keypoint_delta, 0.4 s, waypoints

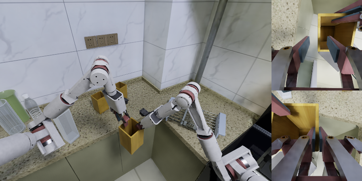R 15 509 416, -40 83 39, 70 0 71, 6. L -61 472 412, 14 98 13, 71 -1 -70, 39. Base. Head 0 36. Camera 730, 0 58 81, 100 0 0

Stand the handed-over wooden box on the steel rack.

R500500500504500504496500496 L499479498502500496496500503 B500500500
